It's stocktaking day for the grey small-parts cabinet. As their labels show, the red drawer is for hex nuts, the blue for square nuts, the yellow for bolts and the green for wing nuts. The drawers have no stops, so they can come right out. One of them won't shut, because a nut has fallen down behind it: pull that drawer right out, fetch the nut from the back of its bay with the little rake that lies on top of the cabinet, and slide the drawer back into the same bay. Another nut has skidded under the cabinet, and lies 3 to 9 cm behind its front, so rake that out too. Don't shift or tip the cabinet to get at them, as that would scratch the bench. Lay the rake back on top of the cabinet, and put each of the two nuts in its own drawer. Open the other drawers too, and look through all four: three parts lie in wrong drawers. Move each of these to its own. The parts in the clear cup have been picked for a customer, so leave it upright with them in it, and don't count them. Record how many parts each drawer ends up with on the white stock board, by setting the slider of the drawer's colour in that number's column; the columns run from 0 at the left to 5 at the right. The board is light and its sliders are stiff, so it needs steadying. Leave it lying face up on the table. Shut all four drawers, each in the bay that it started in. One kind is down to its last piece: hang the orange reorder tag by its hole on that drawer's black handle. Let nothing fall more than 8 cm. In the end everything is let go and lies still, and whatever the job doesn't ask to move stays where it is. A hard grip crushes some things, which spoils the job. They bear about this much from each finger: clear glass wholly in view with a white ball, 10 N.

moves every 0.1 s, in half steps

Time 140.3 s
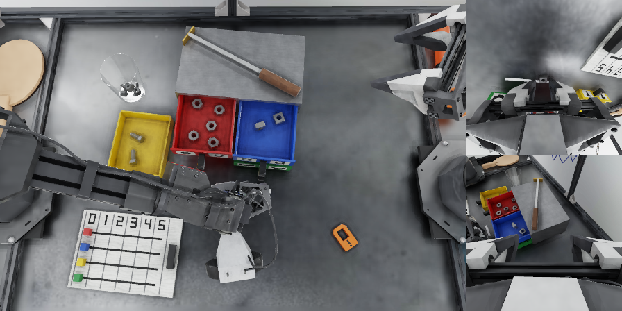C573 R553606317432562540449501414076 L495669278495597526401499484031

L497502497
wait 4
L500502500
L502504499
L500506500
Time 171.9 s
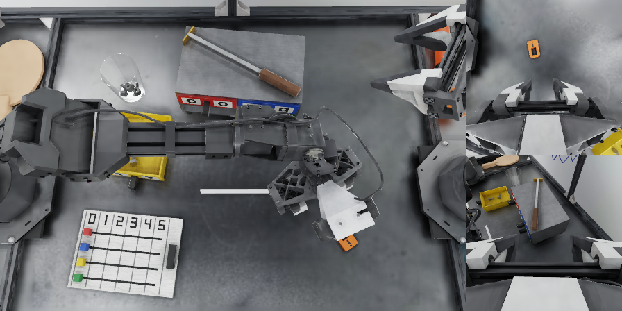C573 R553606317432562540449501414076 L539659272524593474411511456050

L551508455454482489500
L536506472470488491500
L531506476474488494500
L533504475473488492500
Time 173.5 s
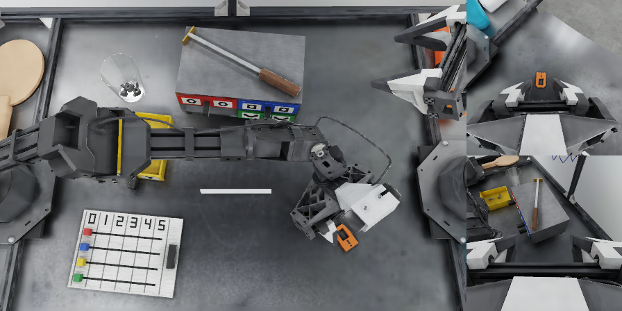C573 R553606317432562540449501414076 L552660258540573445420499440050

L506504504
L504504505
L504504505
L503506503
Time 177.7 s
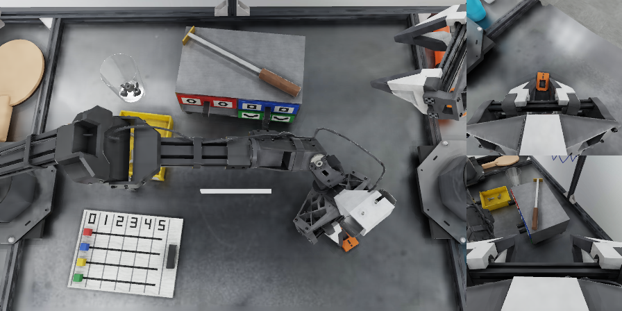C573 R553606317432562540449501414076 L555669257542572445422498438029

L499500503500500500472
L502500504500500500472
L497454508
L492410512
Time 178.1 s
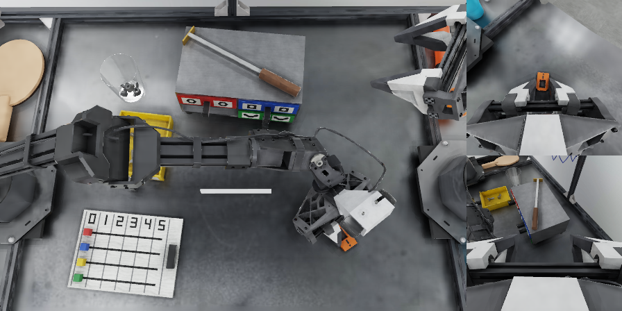C573 R553606317432562540449501414076 L553668257540574445421496438029

L488408518513506501490
L488412524528510499490
L483440531537514500490
L477454529538514502490
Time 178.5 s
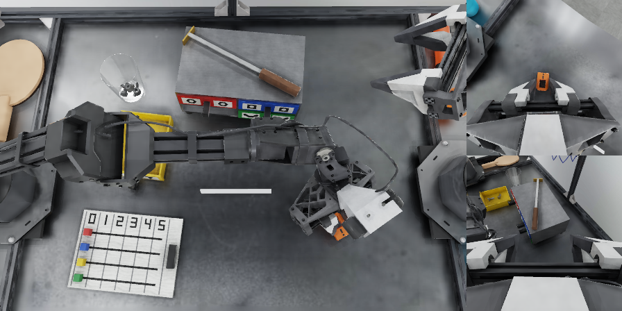C573 R553606317432562540449501414076 L549662263532584456418501443029

L474460526538516502490
L473462524540516503490
L471466525540516503490
L470466526540518503490
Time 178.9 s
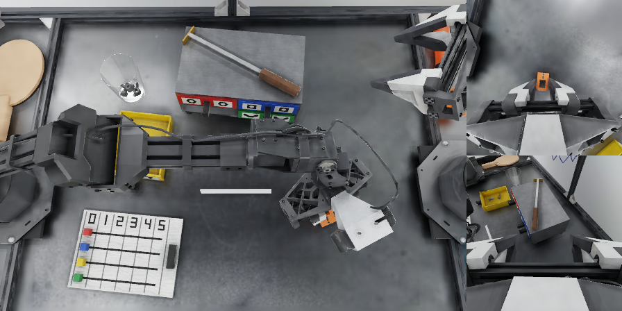C573 R553606317432562540449501414076 L543661268523594475412509453029

L468472528539518505490
L466476532539516505490
L465478530541516505490
L467478531541518505490
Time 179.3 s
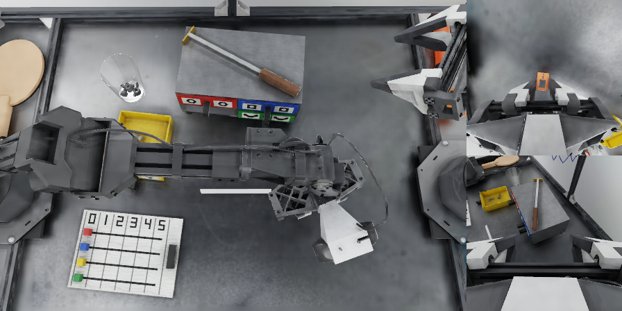C573 R553606317432562540449501414076 L536661275516599497407514466029

L468478528540518507490
L467480529540516507490
L466478532542516506490
L467480529542518506490
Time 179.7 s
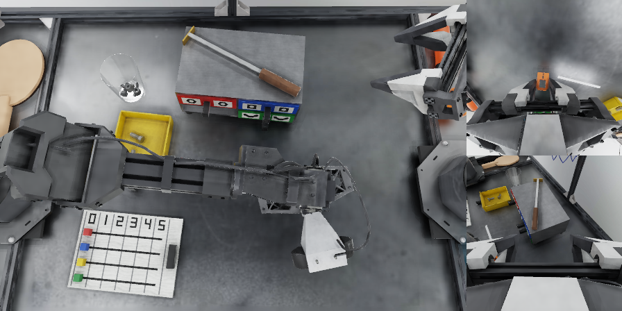C573 R553606317432562540449501414076 L530661280510598517404514477029

L467480531539518505490
L468482533539518505490
L468480533542518506490
L468484533542518506490
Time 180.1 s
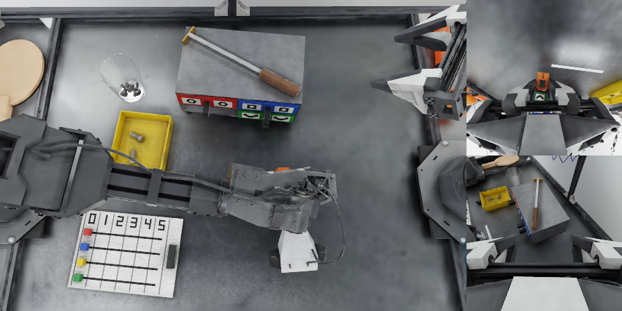C573 R553606317432562540449501414076 L523661287506590543401510493029

L467484531542518506490
L468482533542518506490
L468486533542516506490
L471486534542516506490
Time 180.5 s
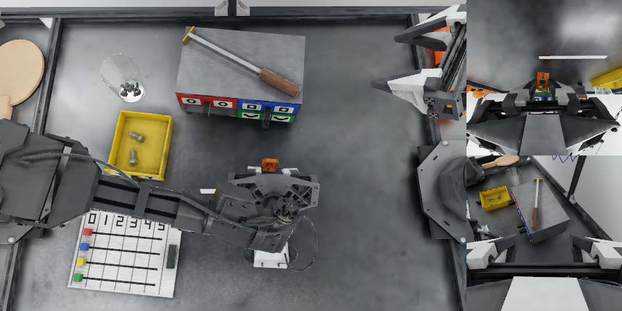C573 R553606317432562540449501414076 L516661292506577563400504505029

L482494540529512503490
L492498544518508501490
L499500544508504499490
L501498545506500498490
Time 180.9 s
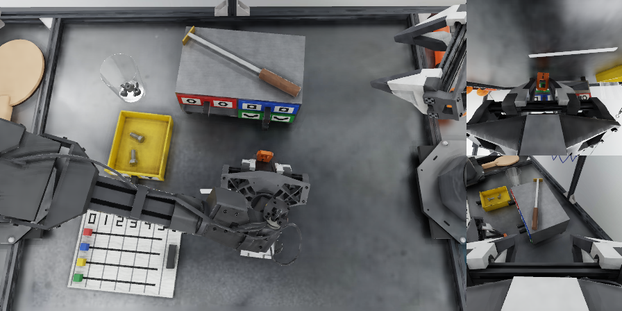C573 R553606317432562540449501414076 L515663298508571570401501511029

L499494535
L502492525
L503490523
L504490524
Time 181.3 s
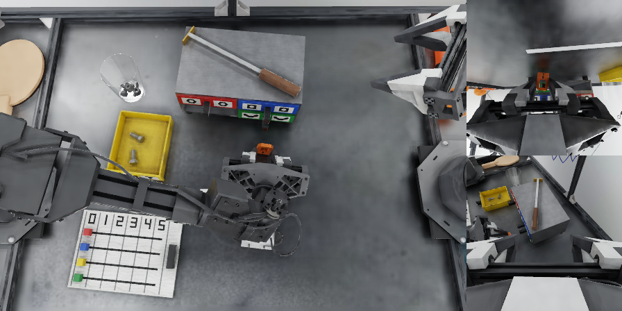C573 R553606317432562540449501414076 L515663301508570570401501511029

L503490527
L502490530
L503490527
L501490523
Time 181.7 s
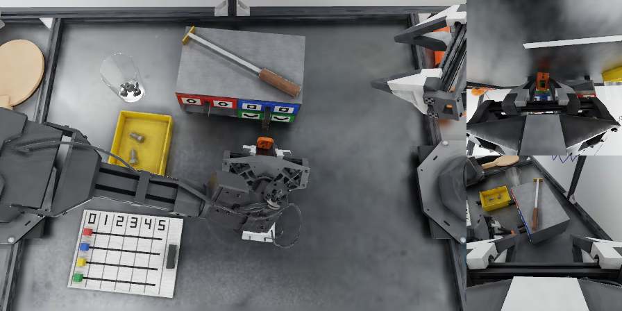C573 R553606317432562540449501414076 L515663304508570570401501511029

L501488517
L500490511
L501490508
L499490509
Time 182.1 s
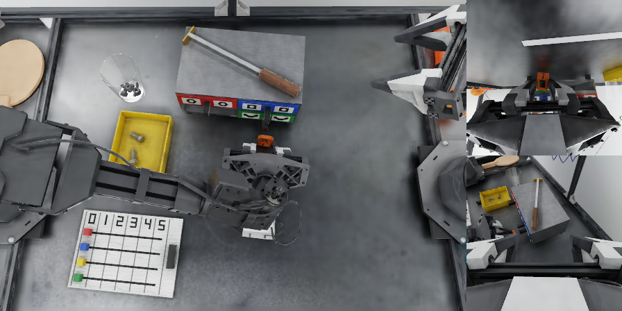C573 R553606317432562540449501414076 L515663305508570571401501511029

L500490506
L502492504
L501494502
hold
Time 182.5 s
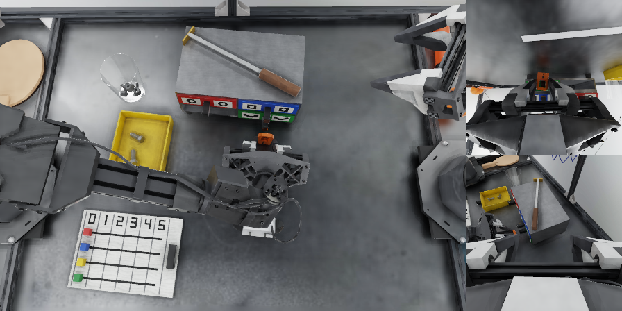C573 R553606317432562540449501414076 L515662306509570571401502511029

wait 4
L500502504498496496490
L500504511498490490490
L500502515497488488490
L498506516495486489490
L498504510497490493490
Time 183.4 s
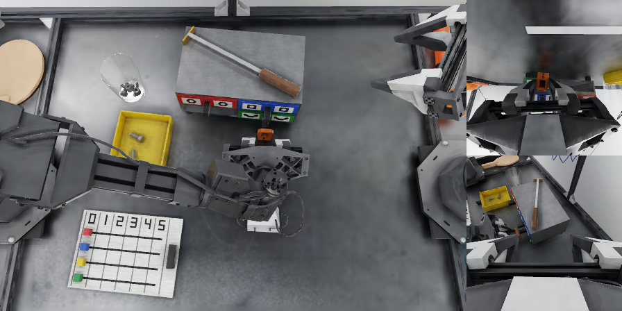C573 R553606317432562540449501414076 L515662308508570570400508504029

L499502503498496496490
hold
hold
hold
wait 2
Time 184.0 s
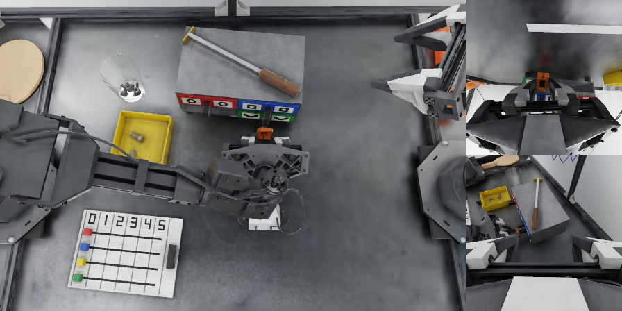C573 R553606317432562540449501414076 L515662309508571570400509503029

hold
hold
L500502506
L501502513
L503502518
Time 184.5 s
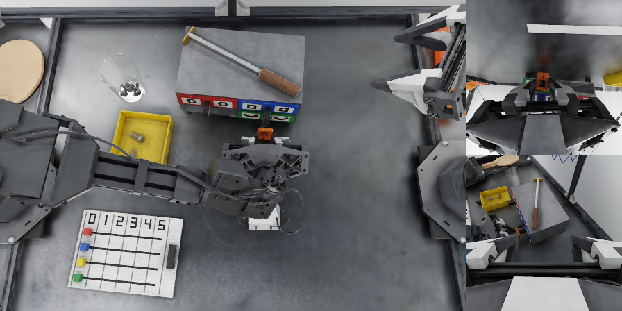C573 R553606317432562540449501414076 L516663309509571570400509503029

L503502523
L502502525
L501500519
L502504516496500502490
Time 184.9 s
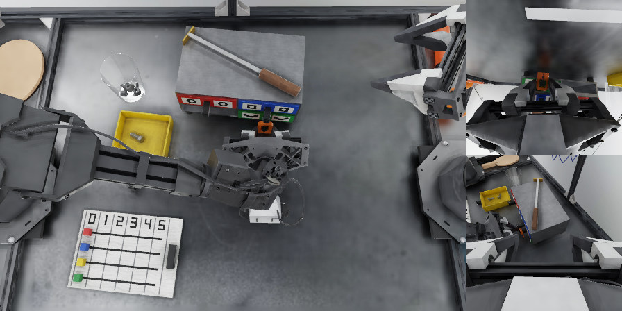C573 R553606317432562540449501414076 L516663312509571570400509503029

L502508514494502502490
L502508514
L502504510
L500504504
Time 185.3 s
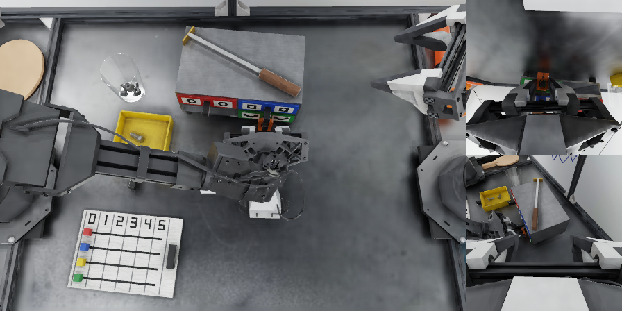C573 R553606317432562540449501414076 L516663314509572569400509503029

L501502502
hold
L499504503
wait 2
L501502502498500501520
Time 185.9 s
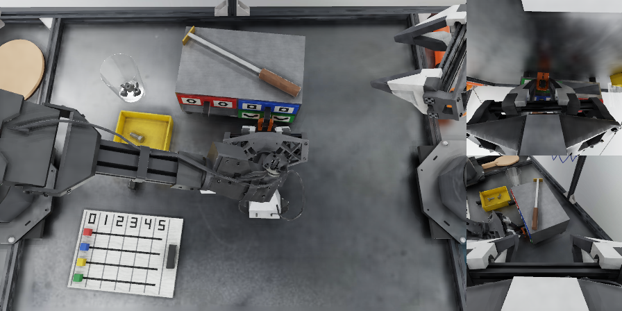C573 R553606317432562540449501414076 L516664314509572568400509503030

L501502502498498501520
L501500502499498498517
hold
hold
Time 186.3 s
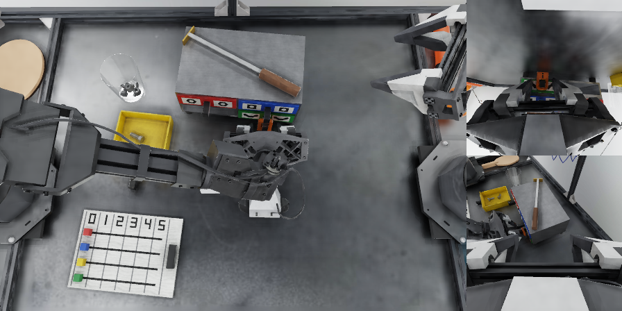C573 R553606317432562540449501414076 L516664314508573568400509503048

hold
hold
L497490471500502500500
L491480443498502501500
L484476420497504503500
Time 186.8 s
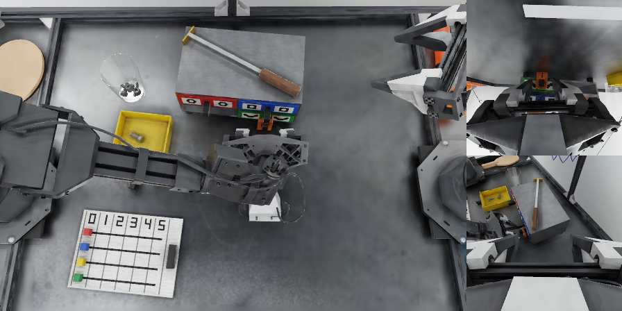C573 R553606317432562540449501414076 L515662311508573568400509502048

L486476430497504503500
L463486442497504503500
L438492456495502504500
L425494460495502504500
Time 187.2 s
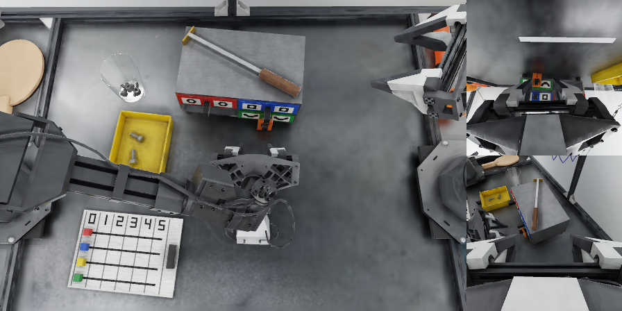C573 R553606317432562540449501414076 L509660302508574566400507504048

L441498468497504503500
L439502467498506505500
L429502469498504505500
L417502467498504505500
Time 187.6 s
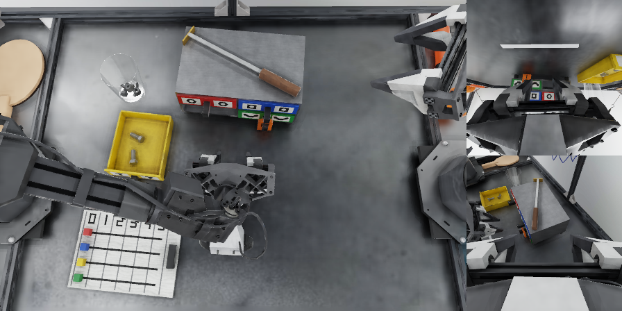C573 R553606317432562540449501414076 L500659298508575565400506505048

L435504473
L433506474498504505500
L424508473496504506500
L413510469496504506500
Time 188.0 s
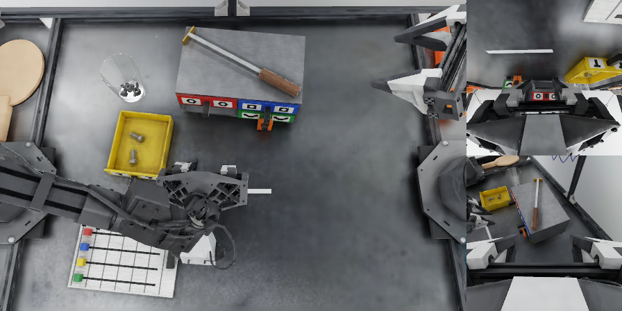C573 R553606317432562540449501414076 L487658293508577564400505506048

L431508475498504505500
L431510475499504507500
L422510474499504507500
L412512472499504507500
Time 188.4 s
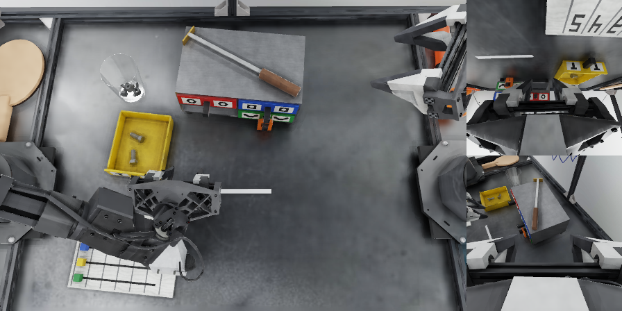C573 R553606317432562540449501414076 L475658289509578563400505508048

L432512476499504507500
L430512477499504507500
L422512478499502507500
L421512477499504507500
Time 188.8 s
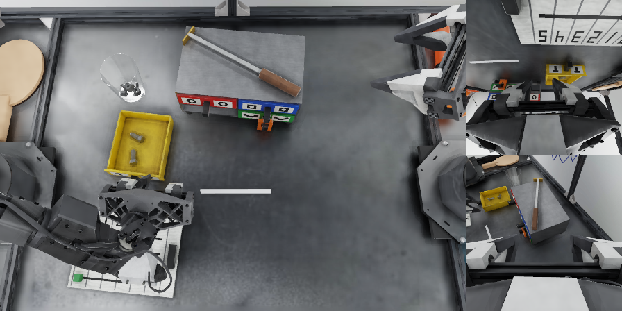C573 R553606317432562540449501414076 L464658285509579561401504509048

L428514478499504509500
L452514488499502509500
L456518494501502508500
L457522501501500508500
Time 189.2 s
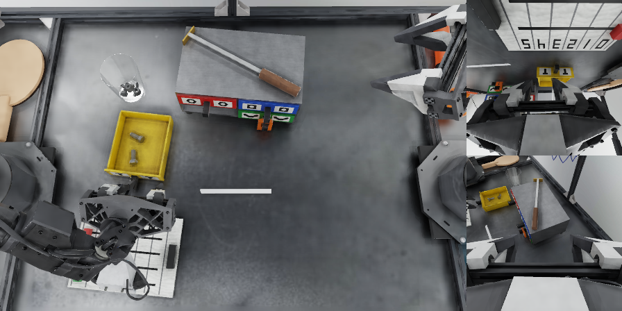C573 R553606317432562540449501414076 L458658282509579560401503510048

L458522498500502506500
L462520498500502506500
L467518499502502506500
L469518498503502507500
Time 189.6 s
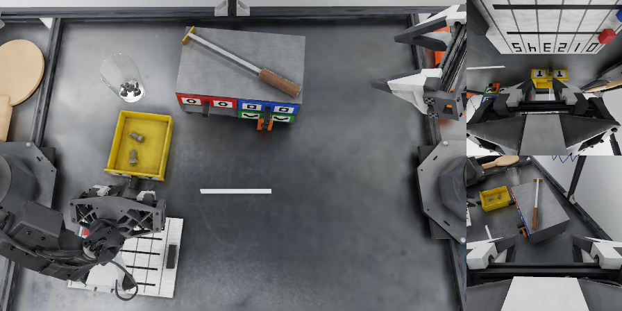C573 R553606317432562540449501414076 L454659282509580559401503511048

L468520500503502507500
L468520500501502508500
L470518502501500508500
L475516502503500507500
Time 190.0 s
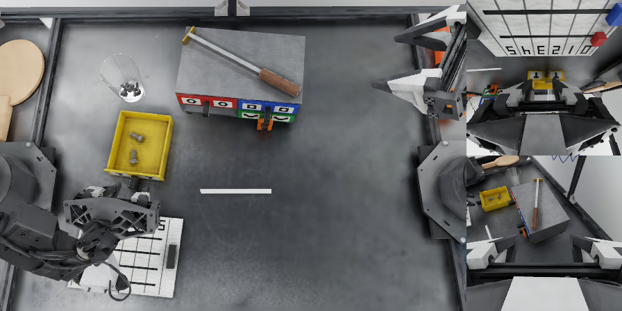C573 R553606317432562540449501414076 L451660282509580559401503511048

L481514501502500506500
L484514502503502507500
L484512502503502507500
L484512502503502507500
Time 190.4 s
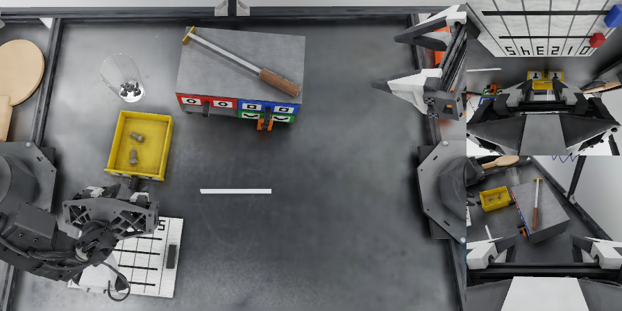C573 R553606317432562540449501414076 L451660282509580559401503511048

L484512502503502507500
L487512501502502506500
L492510501
L496506502
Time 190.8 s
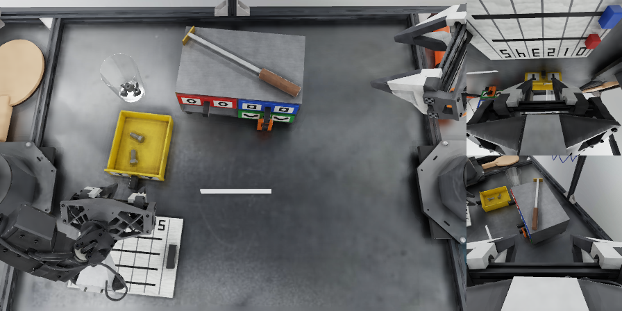C573 R553606317432562540449501414076 L449662282508580560401501512048

L498504501
L500502500
hold
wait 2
L499510509500498500494
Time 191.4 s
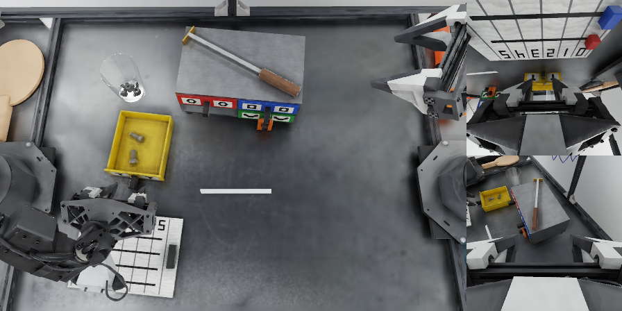C573 R553606317432562540449501414076 L449662282507580560401500512047

L499518513500498500494
L501520517
L502514514
L501512513500498500495
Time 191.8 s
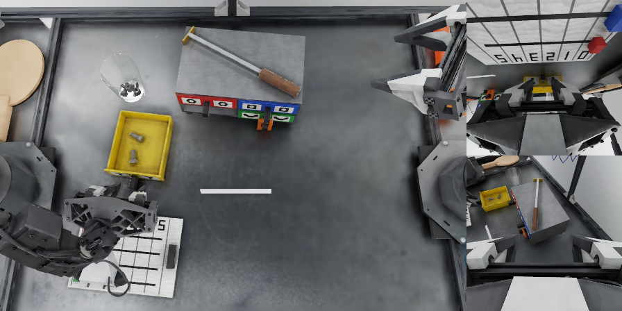C573 R553606317432562540449501414076 L449665283507580560401500512042

L501512513500498500495
L502514514
L504514514
L502514516
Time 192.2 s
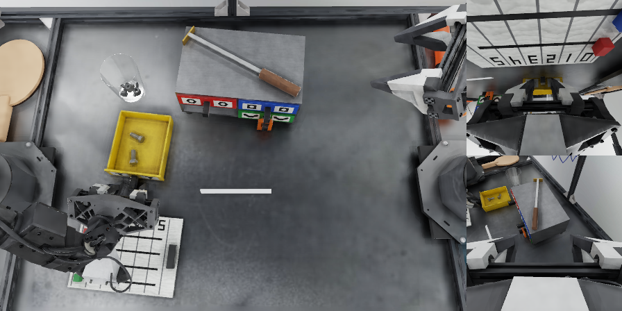C573 R553606317432562540449501414076 L449668285507580560401500513038

L501510513
L499506509
L499502507
L500500506
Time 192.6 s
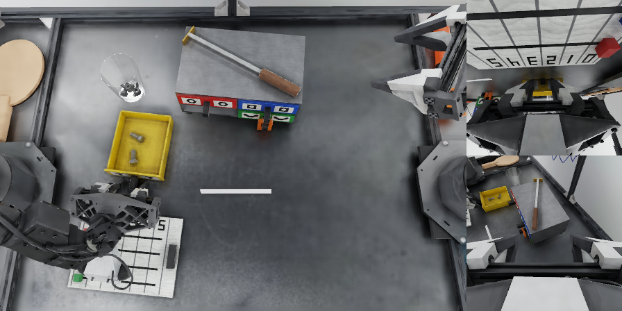C573 R553606317432562540449501414076 L449669285507580560401500513038

L500500506
L500498506
L500498506
hold
hold
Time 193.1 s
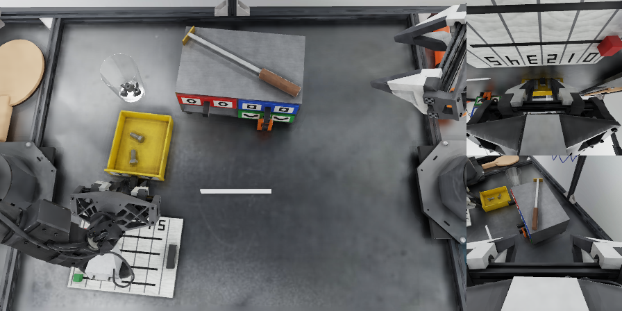C573 R553606317432562540449501414076 L449669286507580560401500512038

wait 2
L499500498489500500500
L499500498479500502500
L501500497483500501462
L502498499491500499462
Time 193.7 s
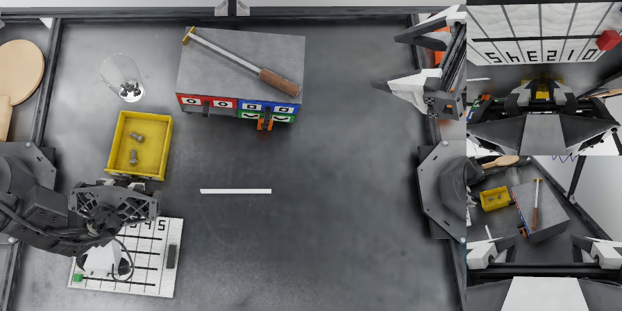C573 R553606317432562540449501414076 L449669286506584553401500511017

L501500497497500499477
L500498496498500501490
L500498496500502500490
L500498496500502500489
L507474469503504497490
L512448441508508494490
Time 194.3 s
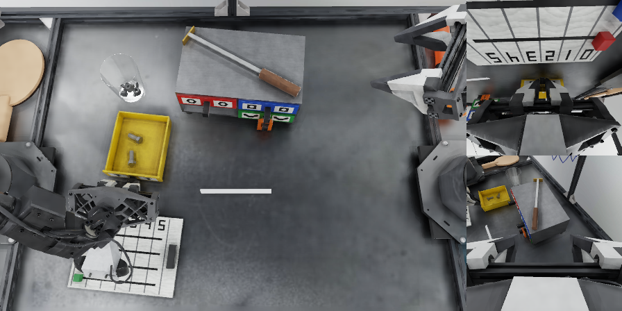C573 R553606317432562540449501414076 L448668286505584554401499511012

L543454437510510494490
L569474447508508494490
L579492465507504495490
L583498476507502497490
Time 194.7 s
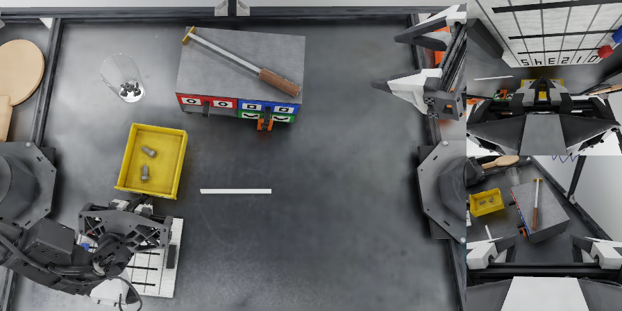C573 R553606317432562540449501414076 L458663275510581558401501516012

L589500485507502497490
L593502489507502497490
L588504504507498497490
L579504513507498497490
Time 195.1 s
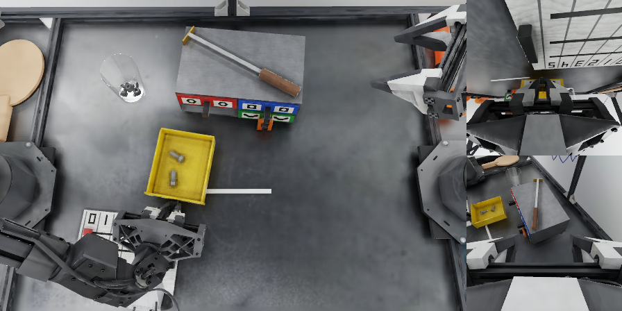C573 R553606317432562540449501414076 L472665274511579560401501517012

L566504518507496497490
L556502516507498495490
L548498510505500496490
L534496514
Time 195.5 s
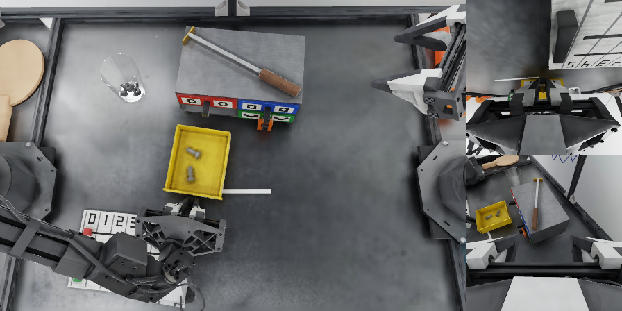C573 R553606317432562540449501414076 L479667276510577563401501515012

L523492519
L517494521
L517494519
L514494518
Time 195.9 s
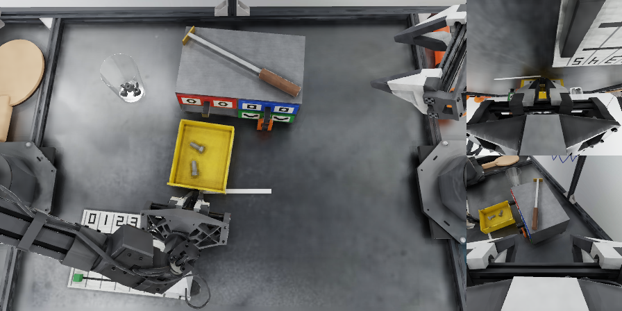C573 R553606317432562540449501414076 L481667279510577563401501515012

L511494521
L510494520503500497490
L508494514
L506494508
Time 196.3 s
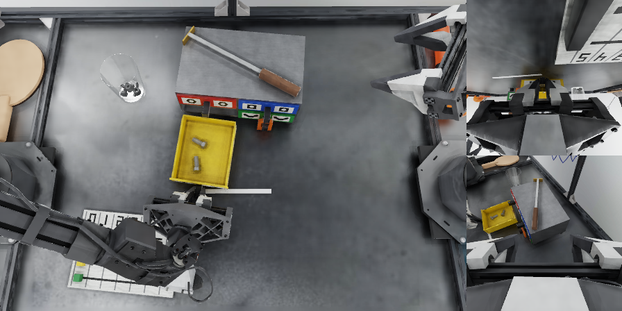C573 R553606317432562540449501414076 L482667282511577563401501515012

L504496505
L504494505
L504494505
L503496503
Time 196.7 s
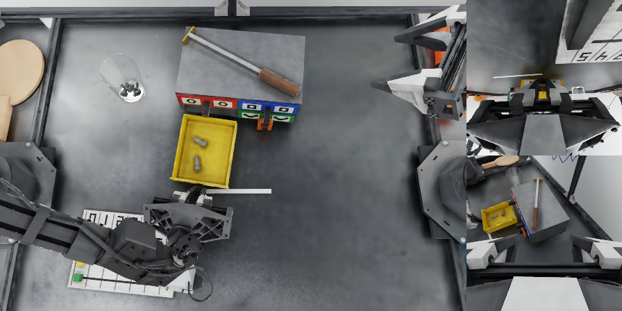C573 R553606317432562540449501414076 L482666282511576564401502515012

L503496501
L501496502
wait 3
L501500508
L497500514500502500490
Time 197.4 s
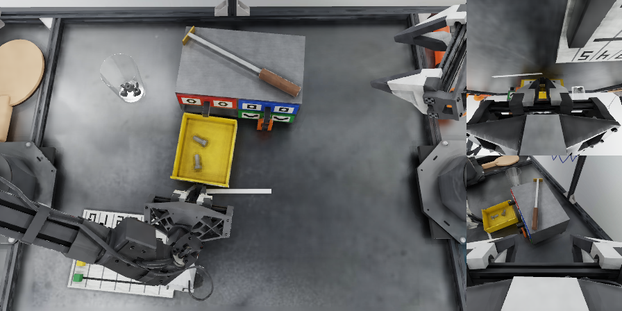C573 R553606317432562540449501414076 L482667283511576564401502515012

L497500519
L496500517500504500490
L498498516
L495498515
